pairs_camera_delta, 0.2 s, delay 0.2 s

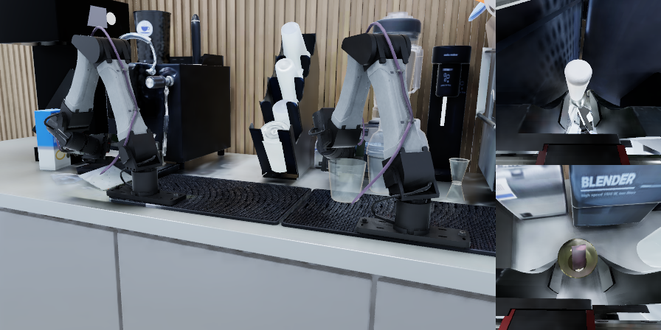R 299 21 1260, 52 20 83, 83 9 -54, 66. L -407 -37 1367, 44 21 87, 11 -98 18, 41. Camera 306, 0 -98 -21

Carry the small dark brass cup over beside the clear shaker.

R: position x=-5 y=-4 z=+4 rotation rx=+0.5 ry=-1.9 rz=-0.2 grip=-4 | L: position x=-6 y=+6 z=+6 rotation rx=+0.2 ry=-1.0 rz=+2.3 grip=-11
